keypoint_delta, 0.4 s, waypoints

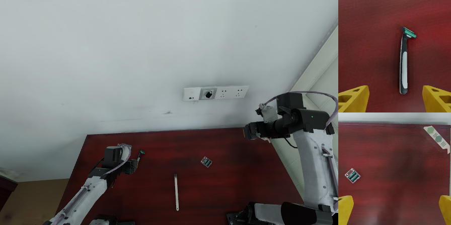R 372 539 373, -1 89 46, 100 -1 5, 94. L -238 757 350, 14 79 60, 98 -1 -21, 57. Camera 846, -2 73 68, 100 3 0

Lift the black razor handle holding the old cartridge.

L515537501502495504512494508
